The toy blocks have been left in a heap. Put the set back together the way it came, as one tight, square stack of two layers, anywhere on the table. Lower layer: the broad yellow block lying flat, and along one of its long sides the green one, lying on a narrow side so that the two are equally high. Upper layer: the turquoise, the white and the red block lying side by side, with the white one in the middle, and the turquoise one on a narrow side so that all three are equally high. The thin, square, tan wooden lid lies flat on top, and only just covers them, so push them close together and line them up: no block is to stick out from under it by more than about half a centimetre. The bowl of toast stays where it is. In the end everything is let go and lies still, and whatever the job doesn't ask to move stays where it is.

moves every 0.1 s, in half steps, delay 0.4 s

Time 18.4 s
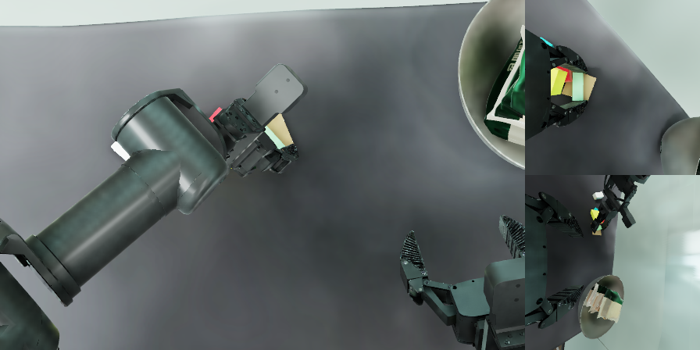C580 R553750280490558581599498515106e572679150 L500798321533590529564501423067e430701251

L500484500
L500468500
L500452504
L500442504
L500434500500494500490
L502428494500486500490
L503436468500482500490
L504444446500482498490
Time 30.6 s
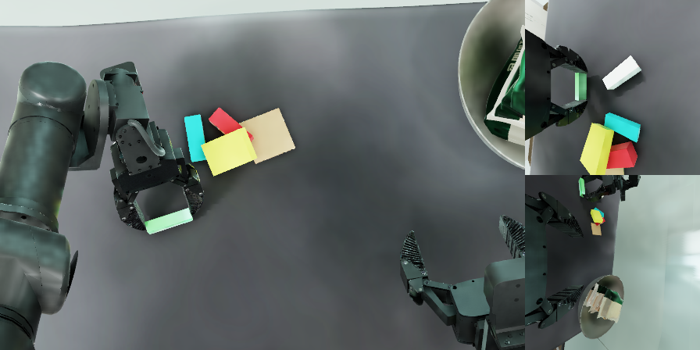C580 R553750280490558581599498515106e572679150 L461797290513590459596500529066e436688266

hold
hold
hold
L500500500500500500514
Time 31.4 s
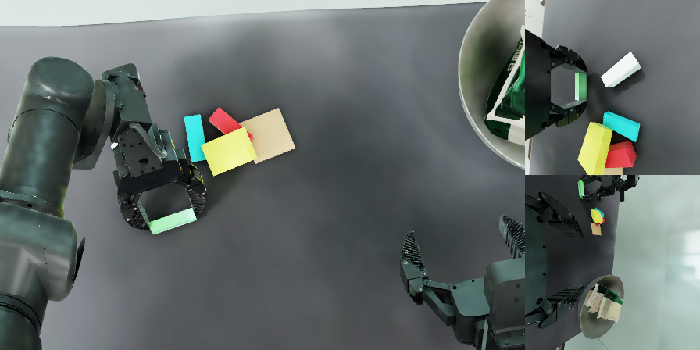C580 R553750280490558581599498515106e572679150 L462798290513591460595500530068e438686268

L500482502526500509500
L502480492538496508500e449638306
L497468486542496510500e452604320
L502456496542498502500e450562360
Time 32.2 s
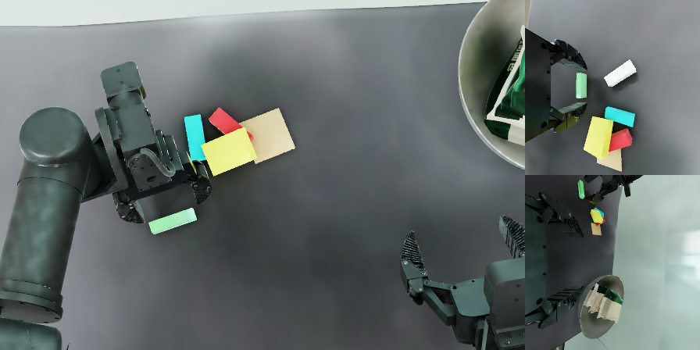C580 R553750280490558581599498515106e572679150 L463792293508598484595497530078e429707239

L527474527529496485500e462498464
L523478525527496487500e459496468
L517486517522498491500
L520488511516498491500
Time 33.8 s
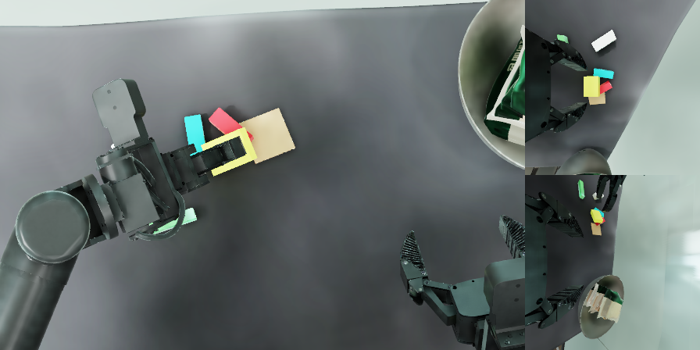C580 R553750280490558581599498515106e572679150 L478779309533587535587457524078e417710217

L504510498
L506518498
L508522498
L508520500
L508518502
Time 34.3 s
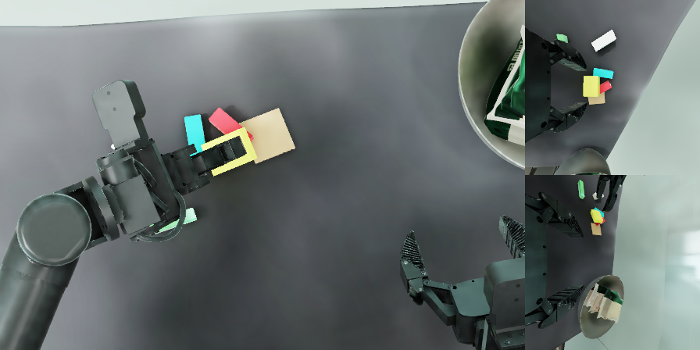C580 R553750280490558581599498515106e572679150 L479779309534587536587457524078e417710217

L508516504
L508516504e495498512
L508518504e493496512
L504520502
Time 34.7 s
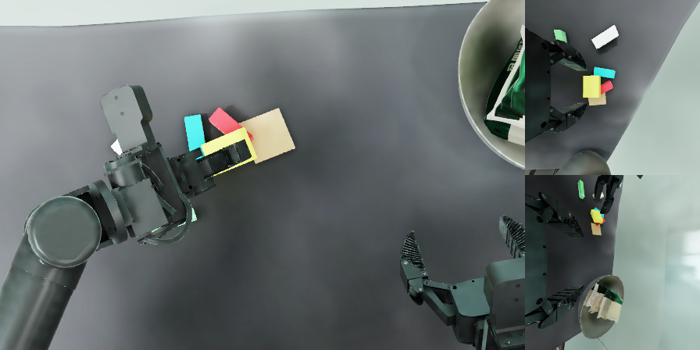C580 R553750280490558581599498515106e572679150 L481784308534587535587457524078e418711217

L504520504
L506518504
L508514504
L504510502
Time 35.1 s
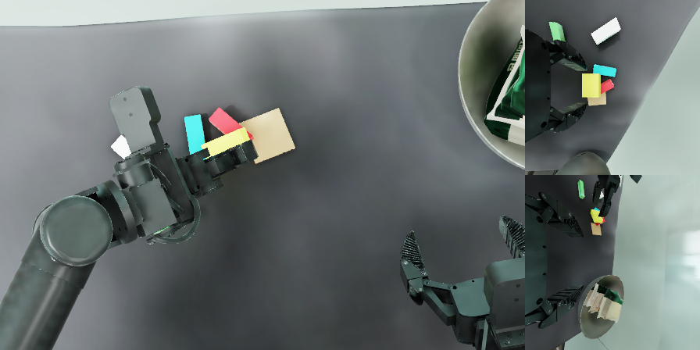C580 R553750280490558581599498515106e572679150 L483787309534587535587457524078e419711219

L504510504
L504512504e493496512
L504510504e491496512
L500510502
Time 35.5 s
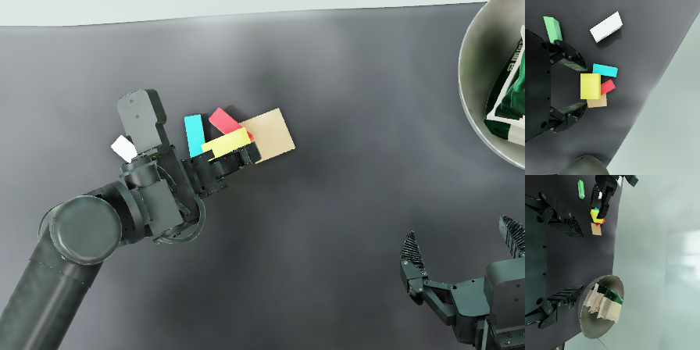C580 R553750280490558581599498515106e572679150 L484790309534587535587457524078e420711220

L500510502
L498506502500500500480
L500502504500500500480
L500500504500500500484
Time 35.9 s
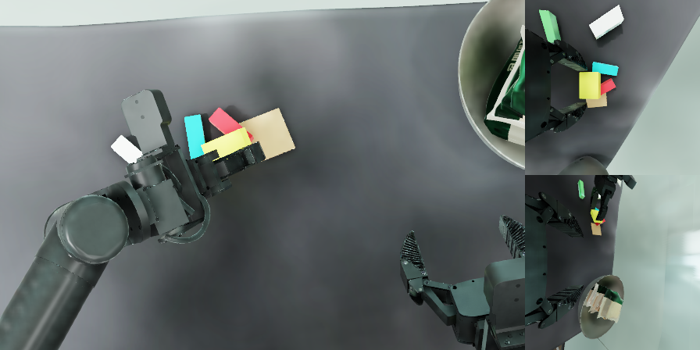C580 R553750280490558581599498515106e572679150 L485792309534587535587457524078e420710222

L500500502500500500492
L498500500500500500492
L498500500500500500492
hold
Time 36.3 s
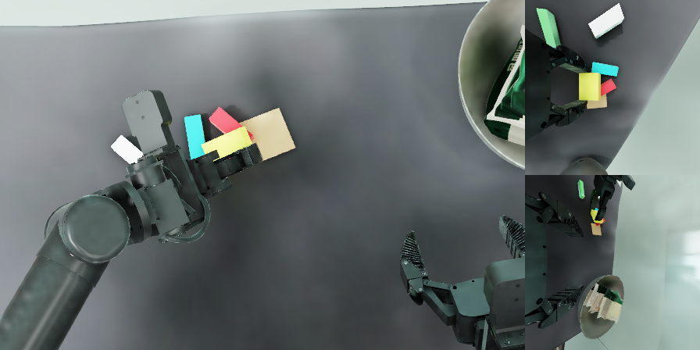C580 R553750280490558581599498515106e572679150 L485793310534587535587457524067e420710222

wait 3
L500488500
L500476500
L487468481494500508490
L476466461487502517490
L472472449485504517490
L471482441485504515490
L474494457489502512490
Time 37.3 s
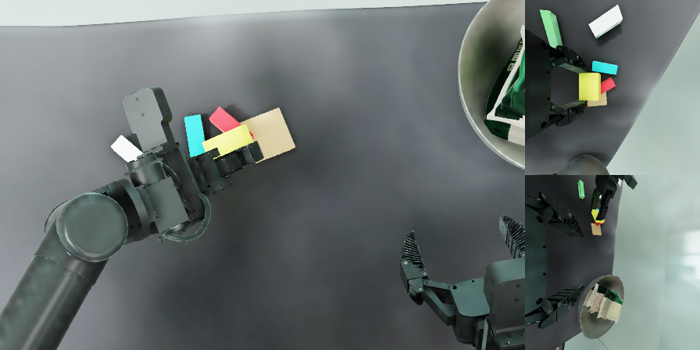C580 R553750280490558581599498515106e572679150 L484789308532589533588459525067e419710221

L476498455489500512490
L469498443485500517490
L478500455489502512490
L482504461492500510490
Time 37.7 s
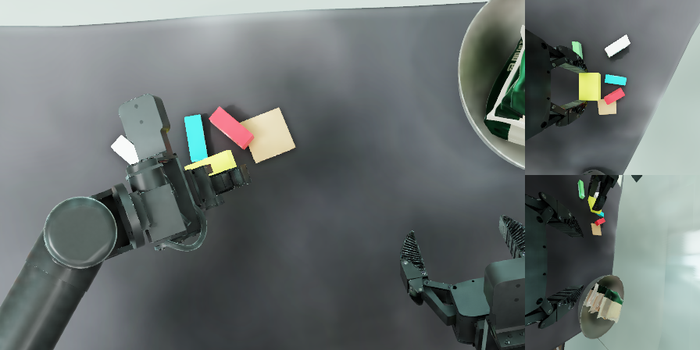C580 R553750280490558581599498515106e572679150 L479785297522595523592472526067e417710218

L474506455489500514490
L478506455489500512490e486496491
L487504473494500506490e486496499
L489506479494500506490
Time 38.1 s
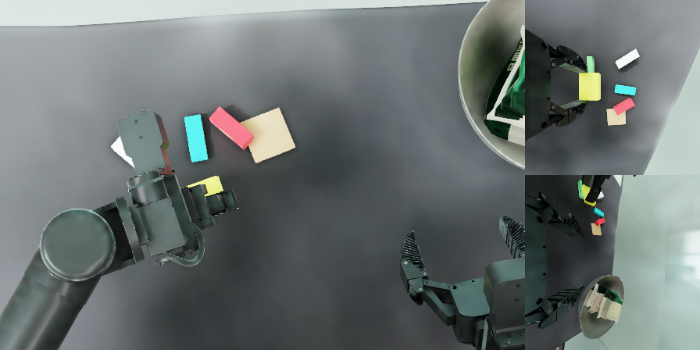C580 R553750280490558581599498515106e572679150 L473785288512598515595484528067e416710215

L489506477494500506490
L491508480494500506490
L491508480496500506490
L493506484496500504490
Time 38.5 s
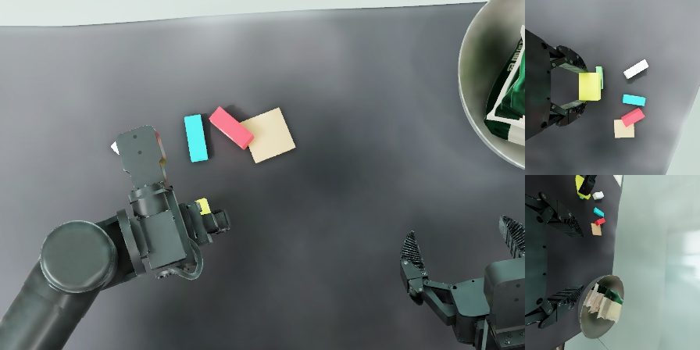C580 R553750280490558581599498515106e572679150 L469786282506599509595492529067e414710214

L493506484496500504490e488494505
L493506486496500504490e484494507
L491504488496500506490
L494502492
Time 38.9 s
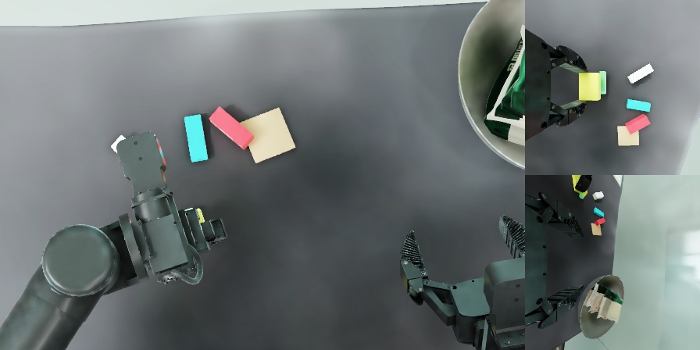C580 R553750280490558581599498515106e572679150 L468788278503600506596496529067e414710213

L498502496
hold
hold
hold
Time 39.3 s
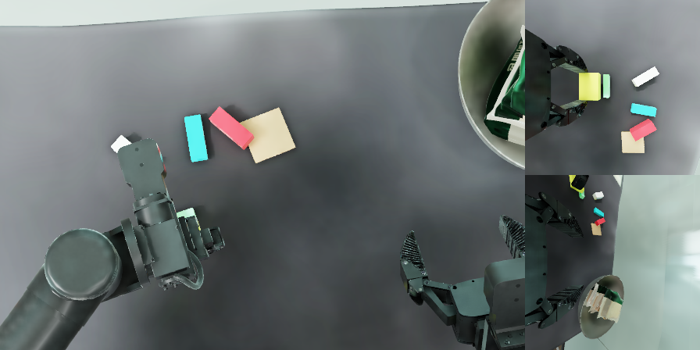C580 R553750280490558581599498515106e572679150 L466788276500600503596499529067e413709214

L498514498
L500524498
L500516498
L502512502
L502516504
L502516504
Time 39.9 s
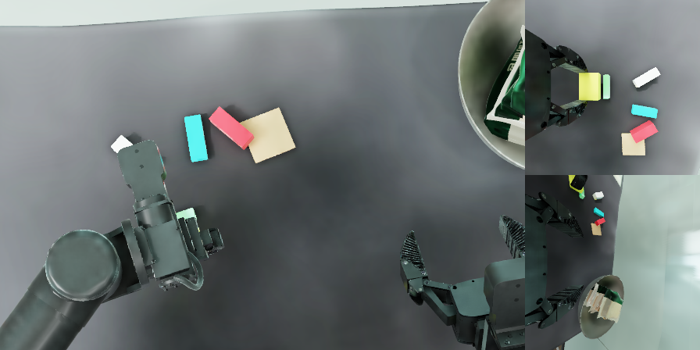C580 R553750280490558581599498515106e572679150 L466791275500600503596500530067e413709214

L504514504e493496512
L502506506e491496512
L496504508
L495506512
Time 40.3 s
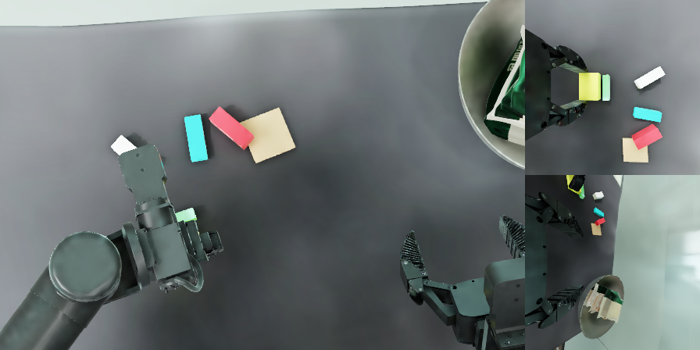C580 R553750280490558581599498515106e572679150 L466794275500600503596500530067e413709214

L498504510
L500502510
L502500506
L502498504
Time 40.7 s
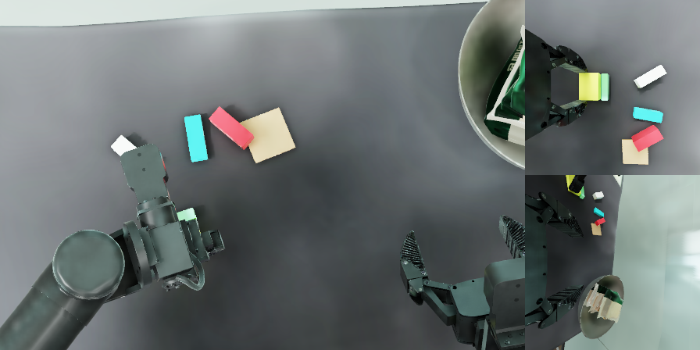C580 R553750280490558581599498515106e572679150 L466796276500600503595499530067e413709216

L504498504
L502498504
L502498502
hold
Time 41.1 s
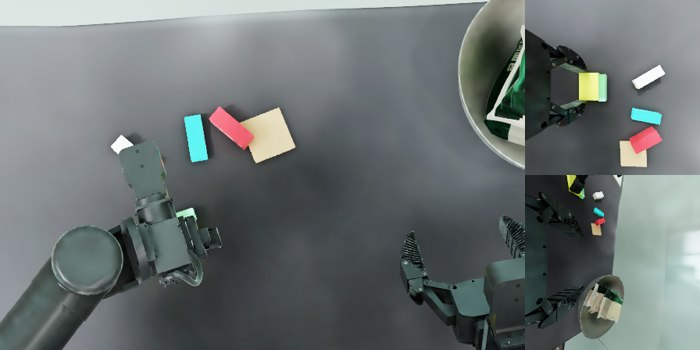C580 R553750280490558581599498515106e572679150 L465796277500600503595500530067e413709217

hold
L502500502500500500514
L502500502500500500512
L500500500500500500509
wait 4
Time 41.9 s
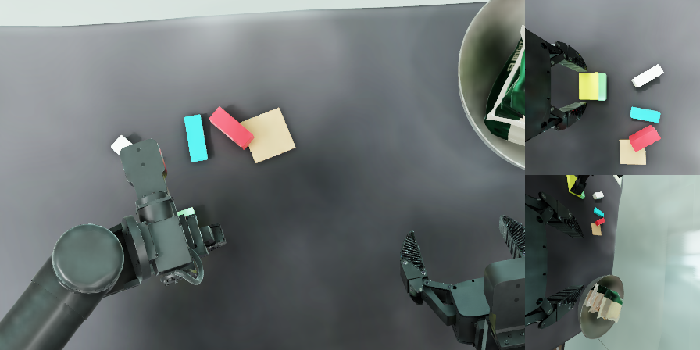C580 R553750280490558581599498515106e572679150 L466796277500600503595499530077e413709217

L500500500
hold
L500494500
L500488500
L500480500
L498478500
L487478525496488498500
L476480549490474498500e496492538
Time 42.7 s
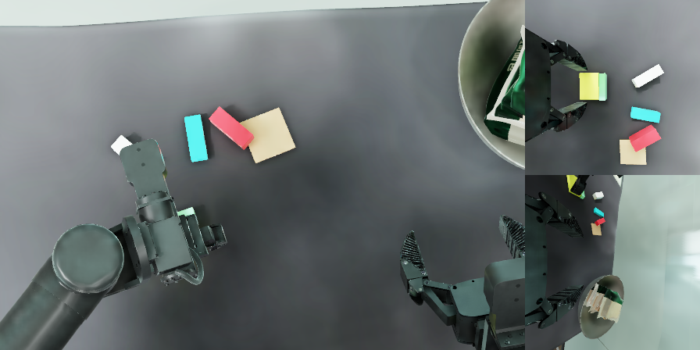C580 R553750280490558581599498515106e572679150 L466795277500600503596499530077e413709217

L467482571492470498461e498490552
L465488572492474498461
L472496551494482500470
L478494553494482498488
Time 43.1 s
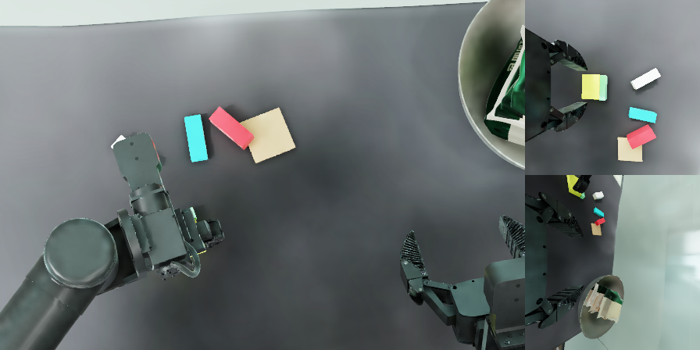C580 R553750280490558581599498515106e572679150 L464791281501600498592499538077e412708219

L475496559490476496500
L476496553496480498500e492482546
L478496549496482496500e490480546
L474500547492484496500
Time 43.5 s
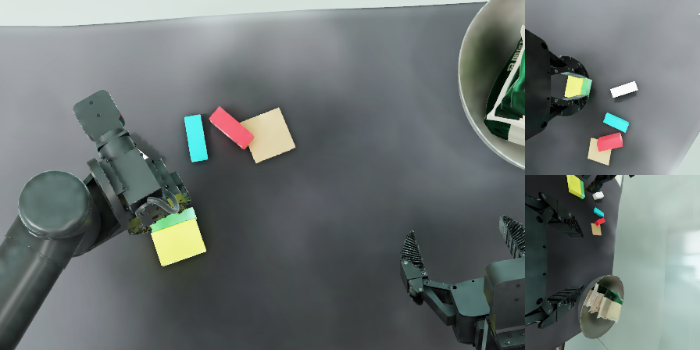C580 R553750280490558581599498515106e572679150 L459790291504600493586500551039e412706228

L474498551494482498500
L491496532498488498500
L495500524498490498500
L493502526498490496500e495482528
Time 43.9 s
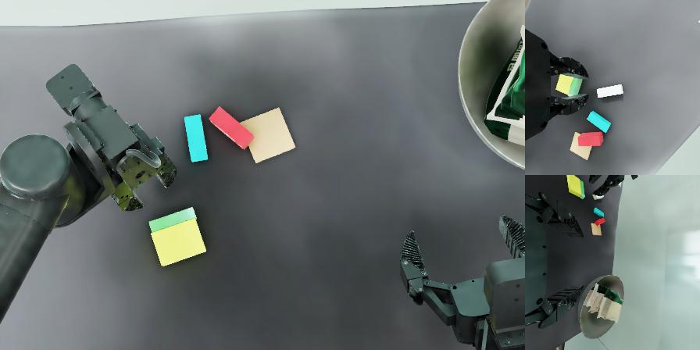C580 R553750280490558581599498515106e572679150 L453790302508599488577501563039e413704236

L491498528498490496500e491480530
L483500521498494502500
L491500518498494500500
L497500518
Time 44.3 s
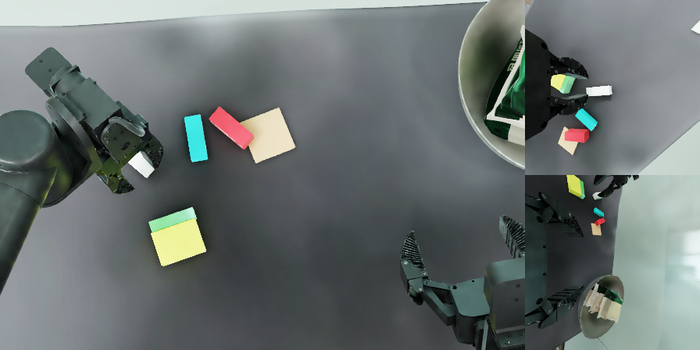C580 R553750280490558581599498515106e572679150 L452790307512598487572500570039e414702242

L497498518500496498500
L495498516498494498500
L497498514498494498500e493486518
L502498510e491488512
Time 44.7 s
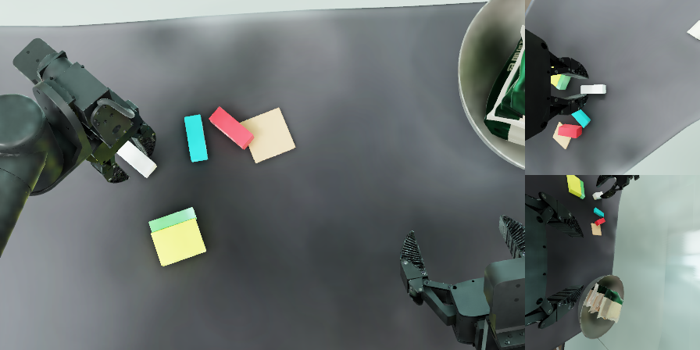C580 R553750280490558581599498515106e572679150 L449790311512598486569502573039e414699246

L494498504
hold
hold
hold
